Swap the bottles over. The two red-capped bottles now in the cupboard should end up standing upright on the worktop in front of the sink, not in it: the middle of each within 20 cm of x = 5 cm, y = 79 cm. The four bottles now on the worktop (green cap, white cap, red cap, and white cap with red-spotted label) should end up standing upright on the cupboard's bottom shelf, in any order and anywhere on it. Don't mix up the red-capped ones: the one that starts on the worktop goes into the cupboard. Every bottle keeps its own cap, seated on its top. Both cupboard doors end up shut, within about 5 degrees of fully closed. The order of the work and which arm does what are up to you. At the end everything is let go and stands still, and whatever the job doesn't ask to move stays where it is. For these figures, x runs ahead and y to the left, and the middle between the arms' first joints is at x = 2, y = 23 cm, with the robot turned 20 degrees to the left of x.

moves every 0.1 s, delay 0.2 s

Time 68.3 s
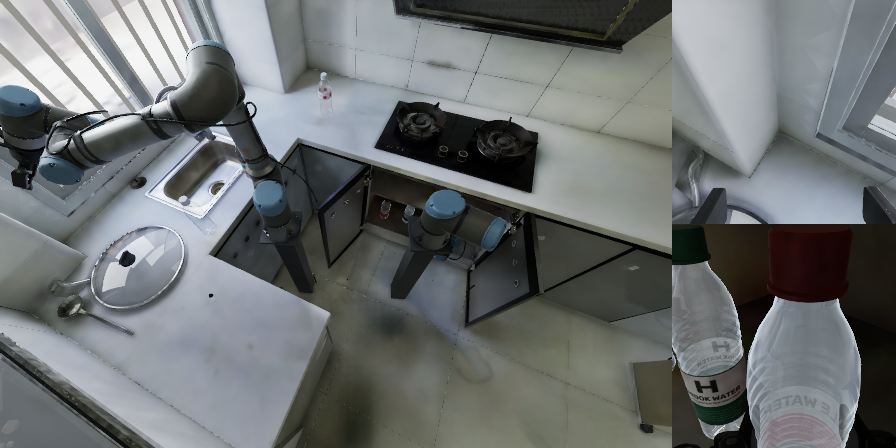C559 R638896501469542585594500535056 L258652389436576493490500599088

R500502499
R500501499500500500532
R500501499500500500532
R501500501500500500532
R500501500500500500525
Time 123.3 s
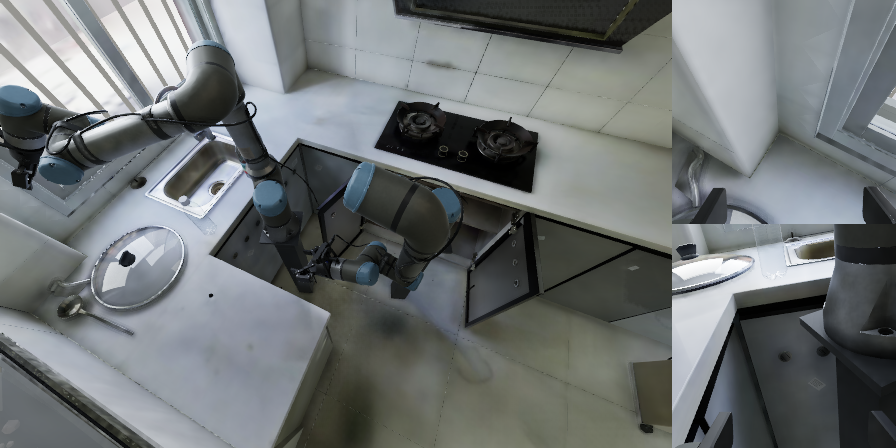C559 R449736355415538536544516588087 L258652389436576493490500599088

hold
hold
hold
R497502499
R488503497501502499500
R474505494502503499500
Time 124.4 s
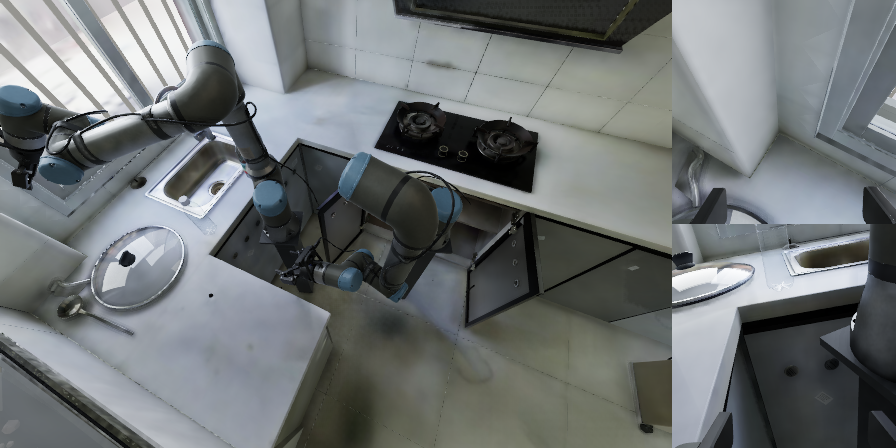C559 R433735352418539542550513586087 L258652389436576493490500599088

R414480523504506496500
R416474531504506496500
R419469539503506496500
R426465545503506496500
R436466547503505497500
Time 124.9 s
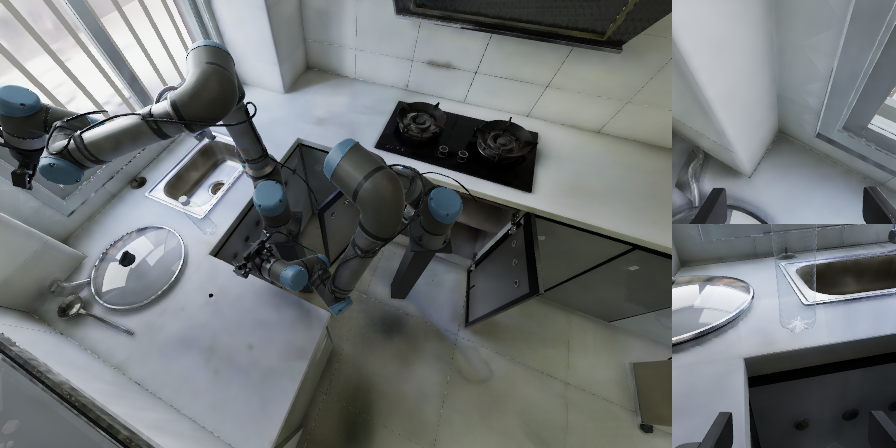C559 R395726361425541551558505581087 L258652389436576493490500599088

R449468544503504498500
R463476536502503498500
R478485524
R490494511
R498499503
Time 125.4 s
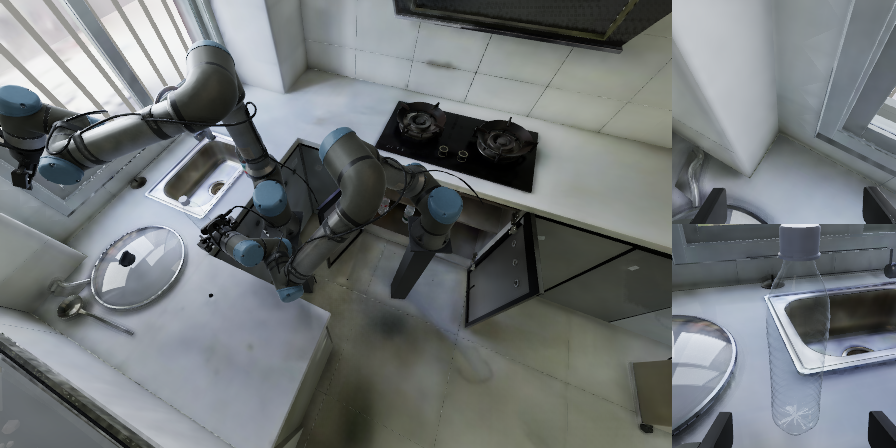C559 R370712379430542558564500577087 L258652389436576493490500599088

hold
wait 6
R490503508
R467508524
R448512540
R453511539
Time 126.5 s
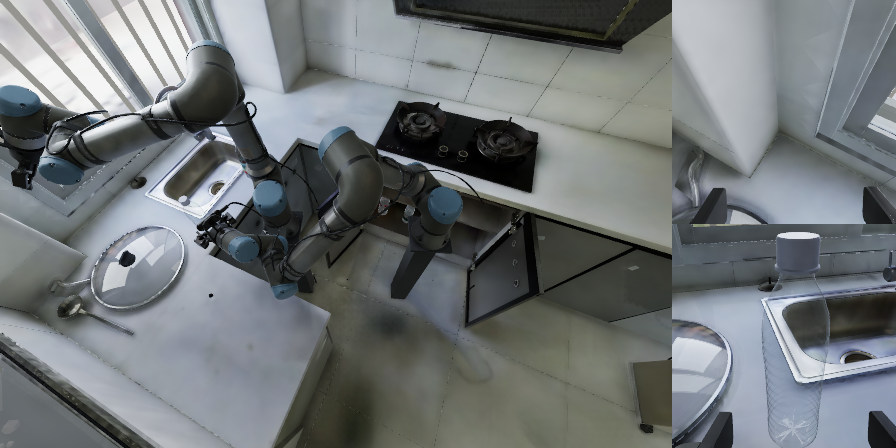C559 R366712383431542558564499577087 L258652389436576493490500599088

R476506522
R494501506
hold
hold
hold
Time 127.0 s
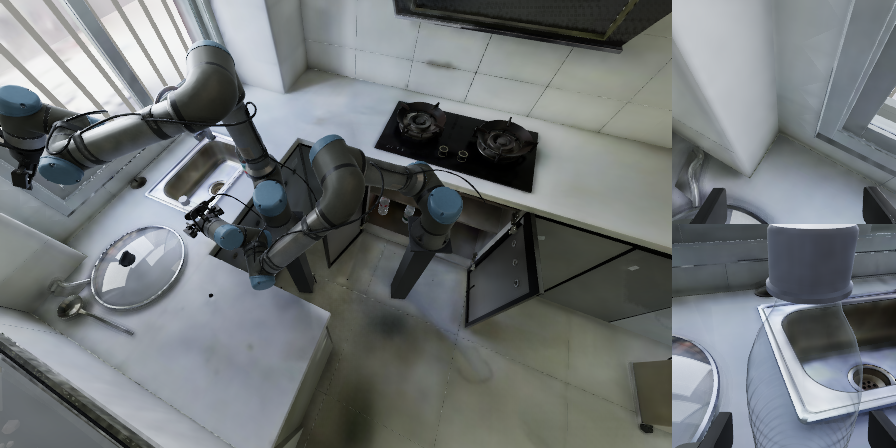C559 R353715394431543558564499577087 L258652389436576493490500599088

R500499499500500500460
R500499500500500500460
R500499500500500500460
R500498500500500501460
R500499500500500501460
R500499499500500500460
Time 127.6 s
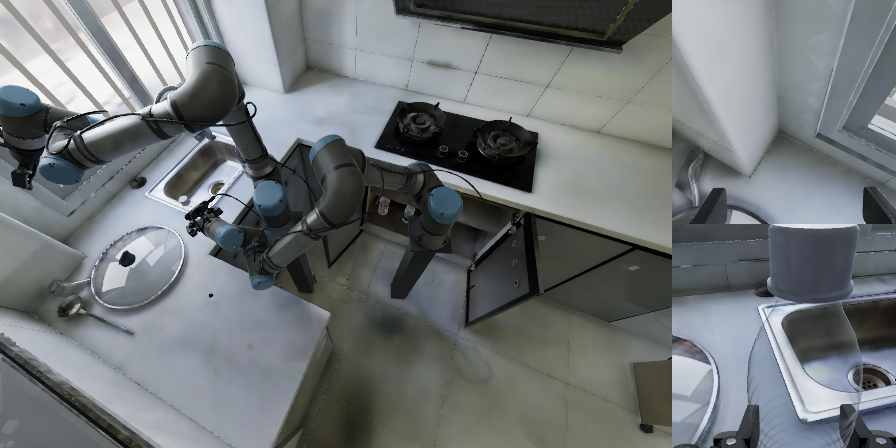C559 R353715394431542558564499577055 L258652389436576493490500599088

R500500499500500500460
R500499499500500500460
R499499499
hold
hold
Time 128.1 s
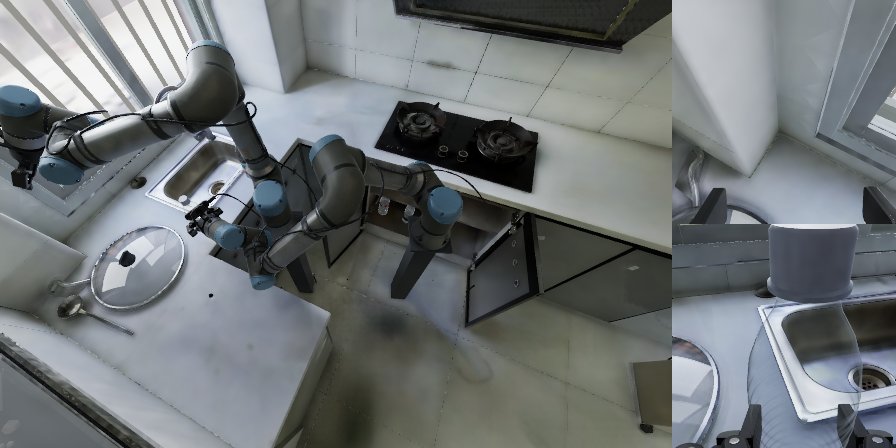C559 R353715394431542558564499577053 L258652389436576493490500599088

hold
R500493499
R500487500
R500482500
R500480500
R500484500
R499490499
R499495499
R499496500
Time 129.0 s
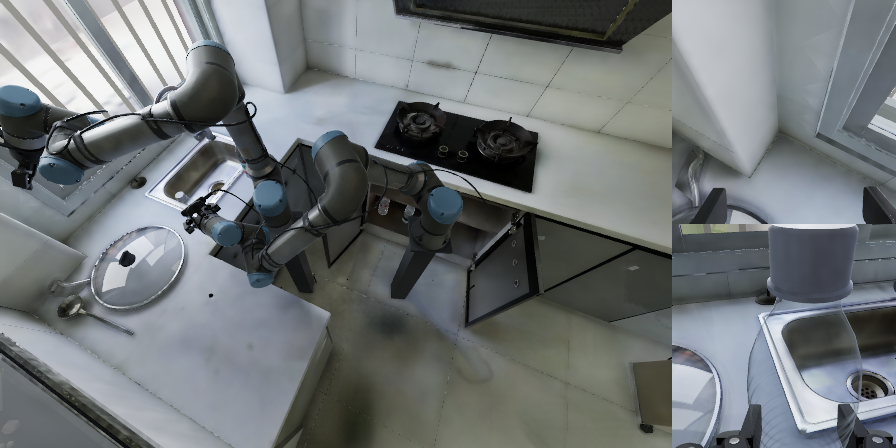C559 R353709394431542558564499577053 L258652389436576493490500599088

R500498500
R500498500
R500497500
R500497500
R500498500
R500498500
R500498500
R500498500
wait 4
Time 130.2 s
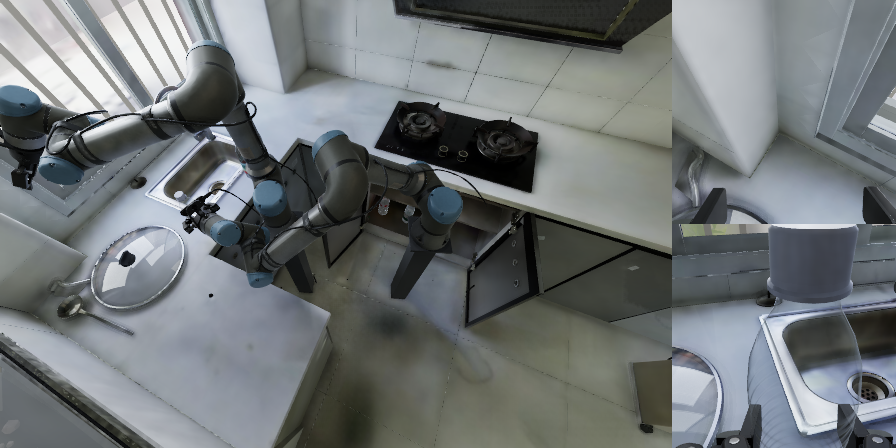C559 R353708394430542558564499577053 L258652389436576493490500599088

R502500497500499500490
R509501488499496500490
R518502475499491499490
R529503462499486499490
R539502454499482499490
R549501449499479500490
R559498447499477501490
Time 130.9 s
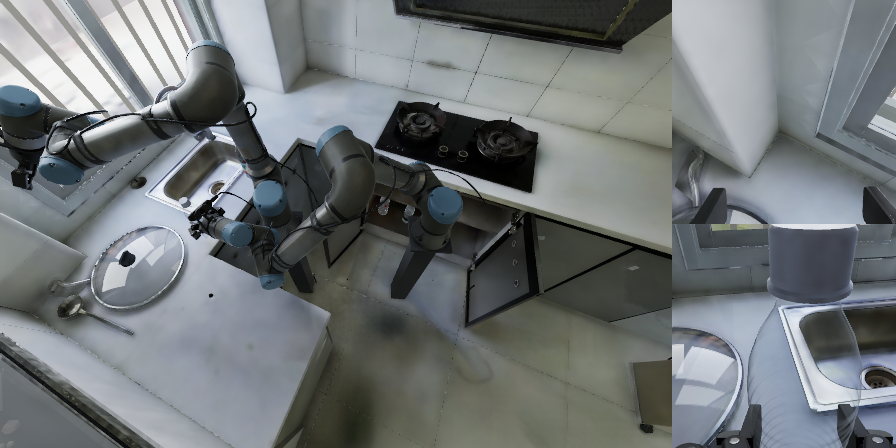C559 R361709385424543549554500584053 L258652389436576493490500599088

R567496448500475502490
R574493451501475502490
R576491457502475503490
R577490464502477503490
R571489472501479504490
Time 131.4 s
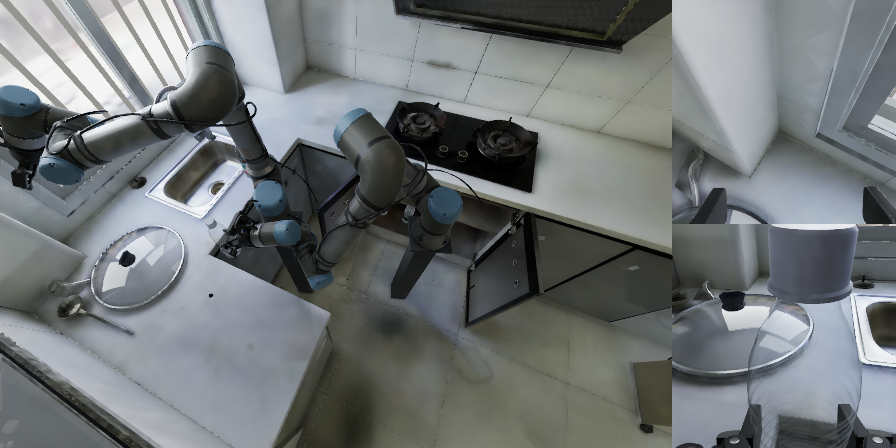C559 R390707362411542517519501598053 L258652389436576493490500599088

R562489478501482503490
R549491485501486503490
R531495490501491502490
R514498495501496501490
R503500498
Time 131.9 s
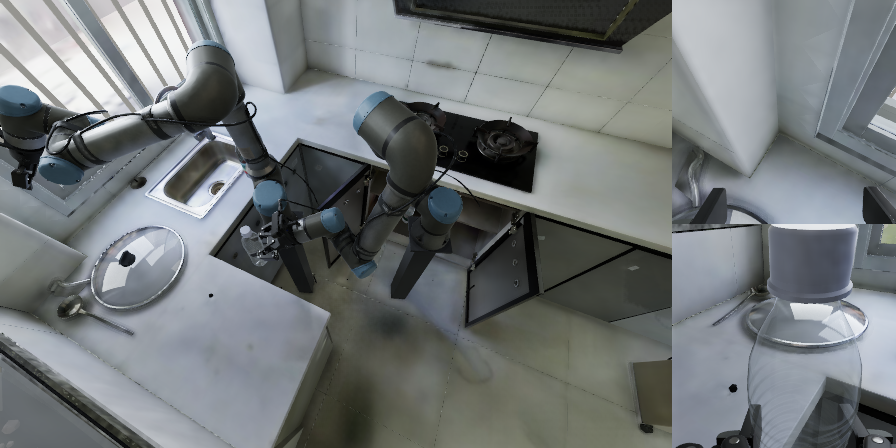C559 R418703351407537491490499600053 L258652389436576493490500599088

hold
hold
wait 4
R502508498500499499490
R510527494500495498490
R521550489501489497490
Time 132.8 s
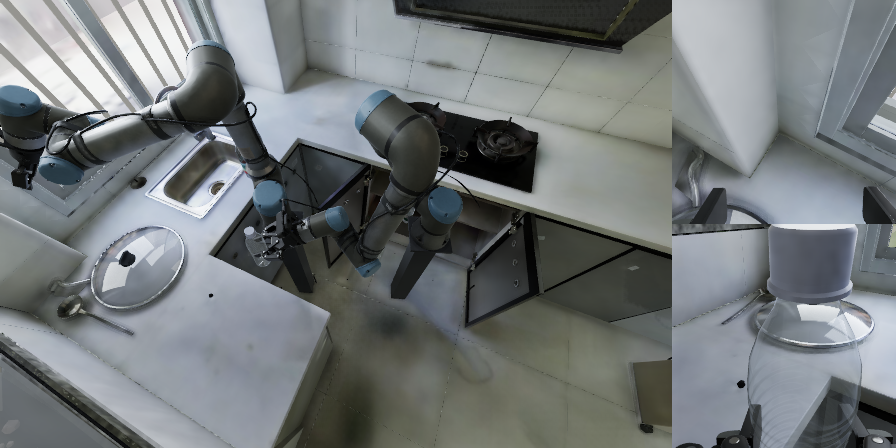C559 R421702350407536490488498599053 L258652389436576493490500599088

R535569486502483496490
R547576486503480495490
R558575488502479495490
R564566491502479496490
R563552495501481497490
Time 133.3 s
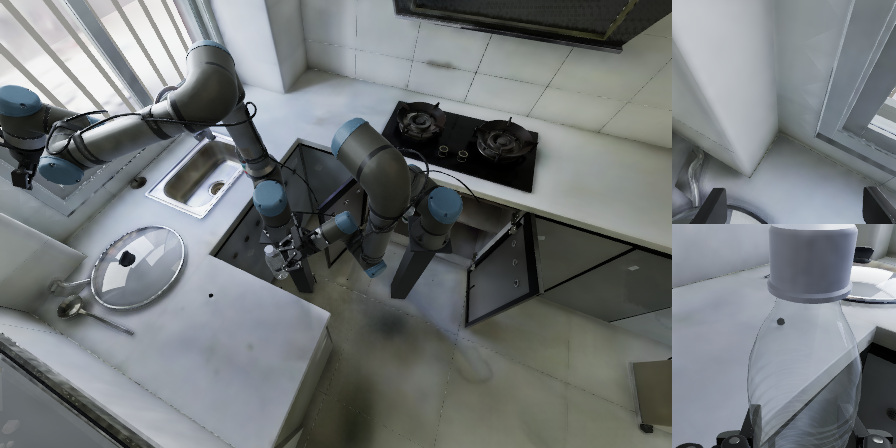C559 R435728345414542470466497594053 L258652389436576493490500599088

R553536497501485498490
R535521499500491498490
R515509500500496499490
R504502500
hold
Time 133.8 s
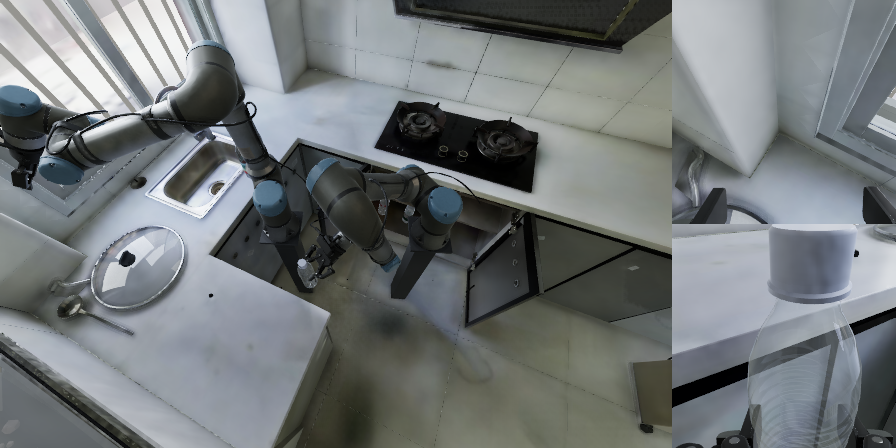C559 R458747342426546451444498583053 L258652389436576493490500599088

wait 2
R499503500
R495514499500499500490
R489529498501498499490
R484546500501498499490
R482561501502497498490
R482576505502497498490
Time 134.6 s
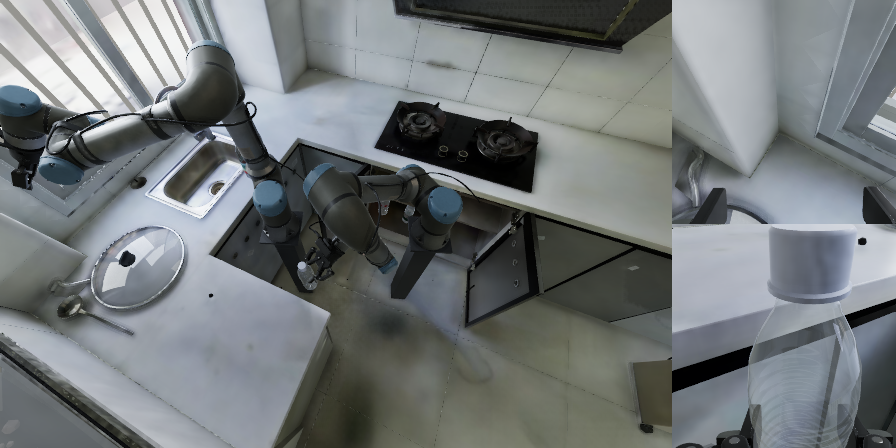C559 R456754342427547450443498582053 L258652389436576493490500599088

R484588508502496497490
R489599513501496497490
R497606518501495497490
R506611523501495497490
R517613526501495497490
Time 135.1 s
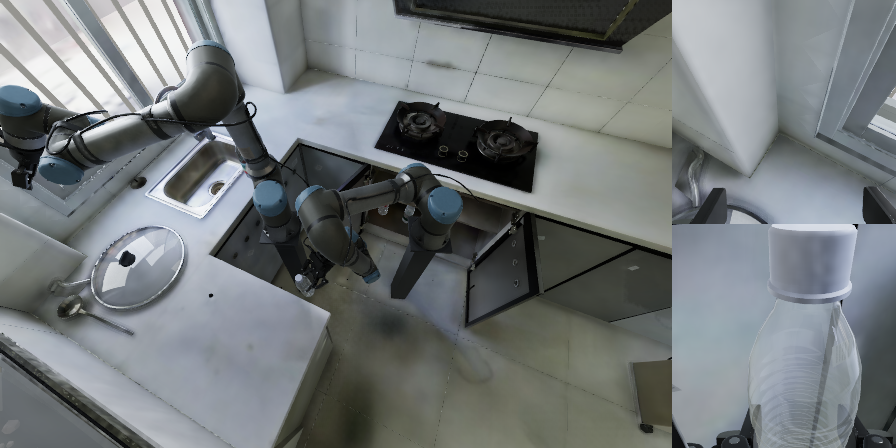C559 R449792345432551447438498578053 L258652389436576493490500599088

R527612528500495497490
R538608529499495498490
R547601529498496498490
R554592526498496498490
R557581523498496498490
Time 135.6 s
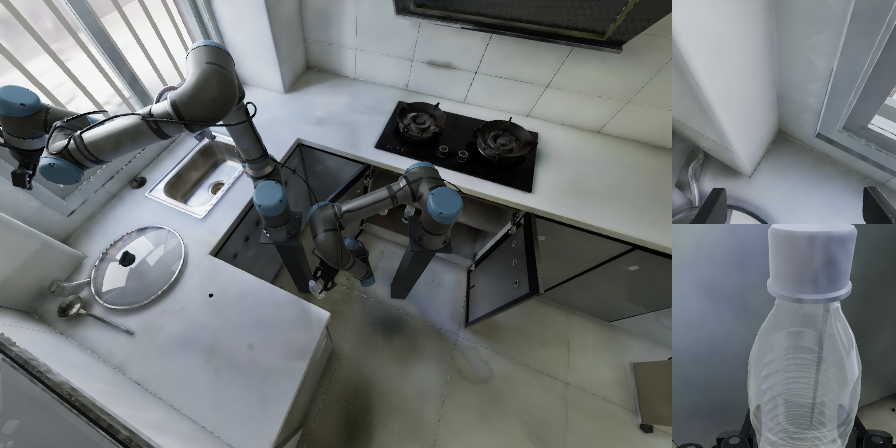C559 R460843357439553442432501573053 L258652389436576493490500599088

R557569519498496499490
R554557515498497500490
R547544511
R537531508499499500490
R523518505
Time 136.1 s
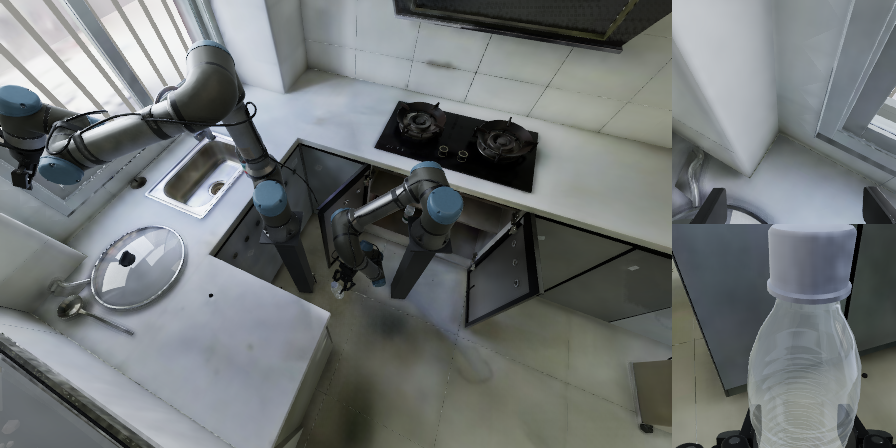C559 R485877366443552437428504569053 L258652389436576493490500599088

R510507502
R502502500
hold
hold
hold
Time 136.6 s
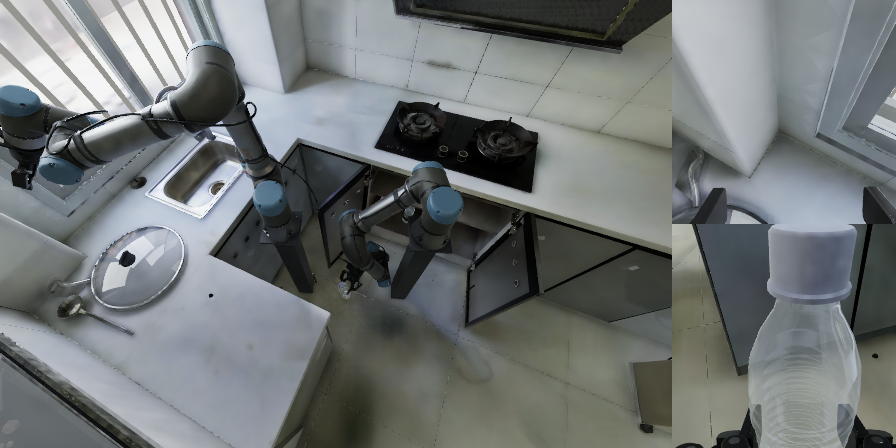C559 R493883367443552436427505568053 L258652389436576493490500599088

R499500504499501500490
R496501515499505500490
R494502532499511501490
R493504549500516501490
R494504564500521502490
R498505577499525502490
R505505587499529503490
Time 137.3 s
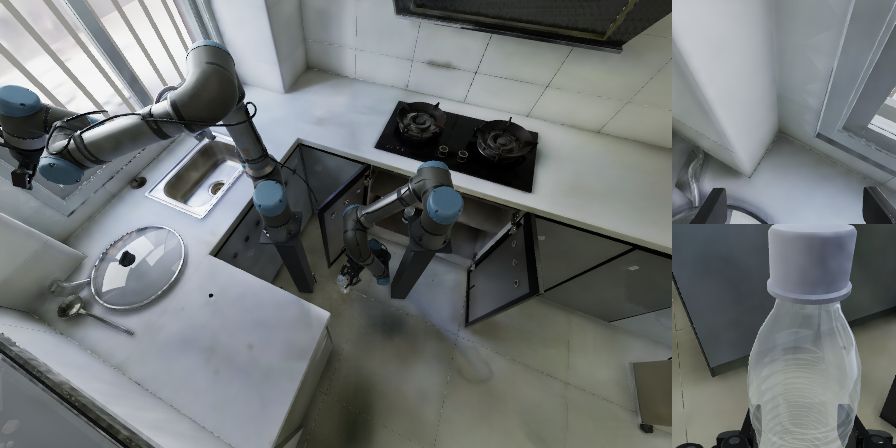C559 R491884380434550444438504578053 L258652389436576493490500599088

R514506594499532504490
R524505598500533504490
R536505599500534504490
R547504596500534504490
R556504589500534504490
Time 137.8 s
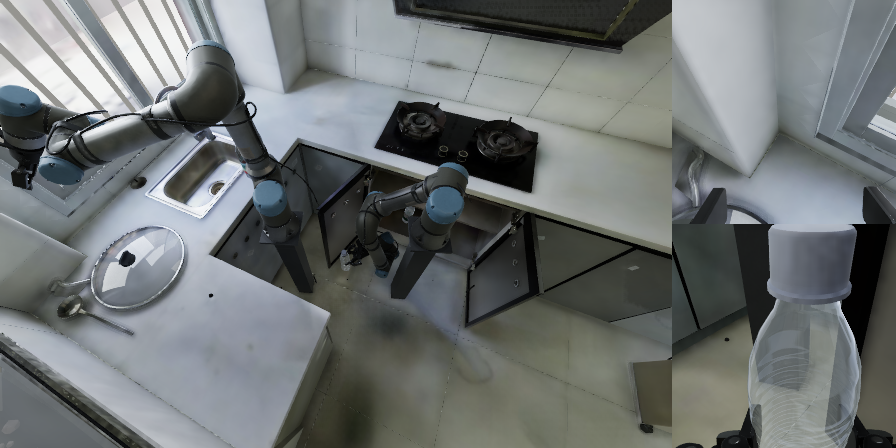C559 R496886421413546481481503598053 L258652389436576493490500599088

R562503580501533503490
R566502570501531503490
R565502558501528503490
R561502547501524503490
R553501535501520502490
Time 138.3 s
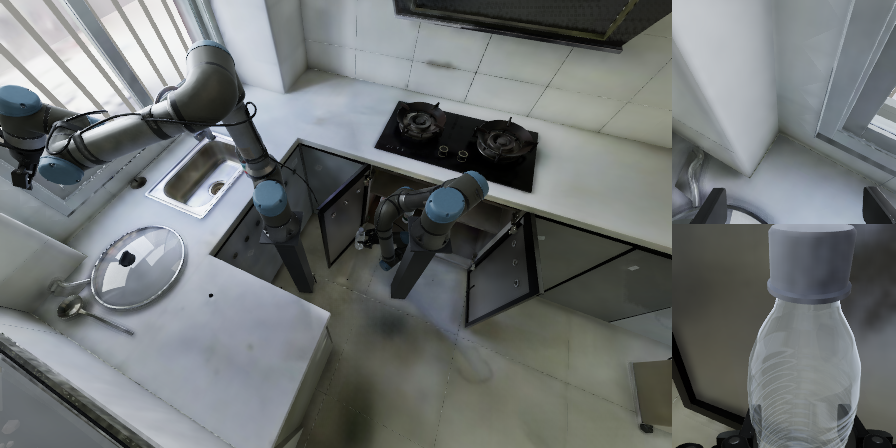C559 R523888459413541529532503595053 L258652389436576493490500599088

R541500524501515502490
R526500514501509501490
R511500506501504501490
R503500502
hold
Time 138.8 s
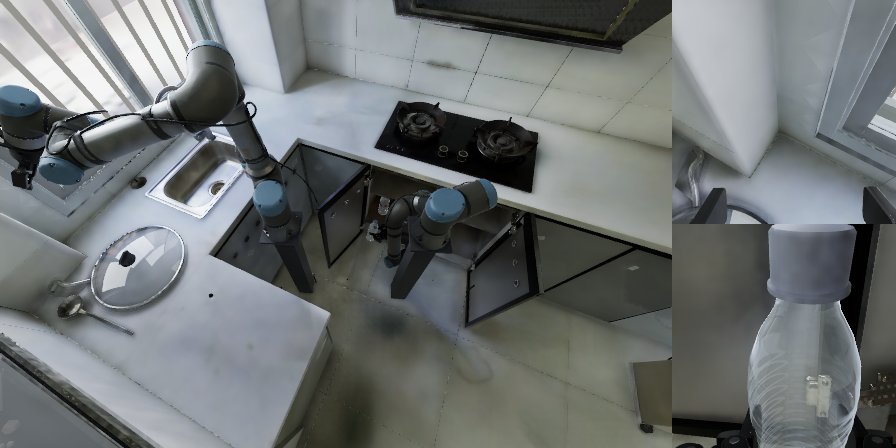C559 R542888472422537550555502584053 L258652389436576493490500599088

hold
hold
R503503510499504499490
R512510536499512497490
R524517566498523496490
R533518583499529496490
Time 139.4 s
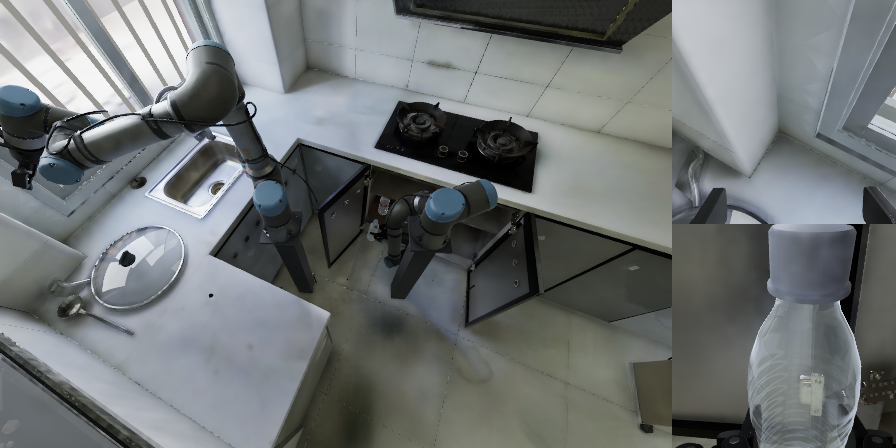C559 R544889474424538553558503581053 L258652389436576493490500599088

R536514577499529497490
R528508552500521498490
R515503524500510499490
R504501505
hold
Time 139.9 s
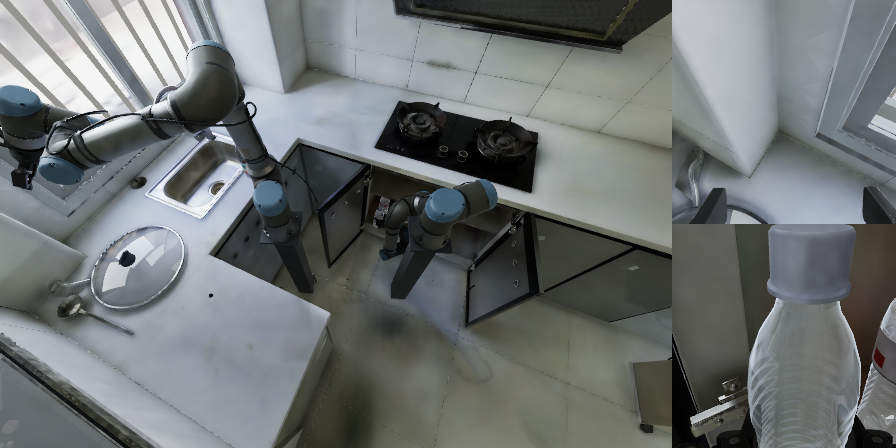C559 R557895504451542576584500554053 L258652389436576493490500599088

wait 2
R500501500
R500502500
R500503500
R500503500
R500503500
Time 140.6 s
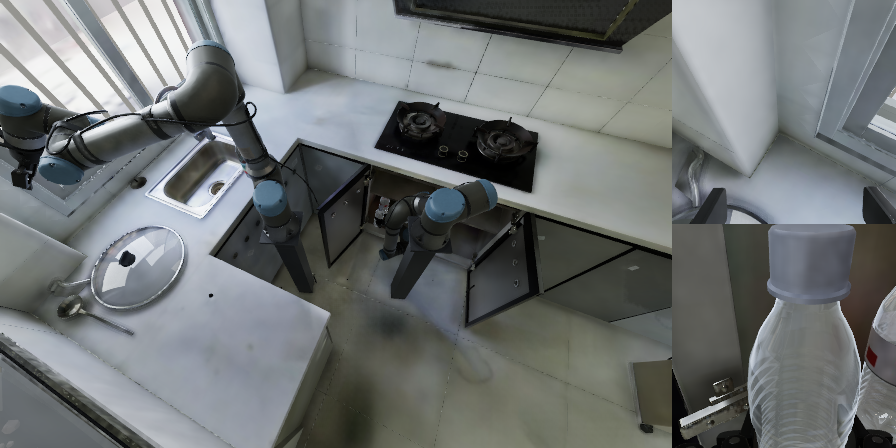C559 R557896504452542577585500553053 L258652389436576493490500599088

R500503500
R500503500
R500503500
R500503500
R500502500
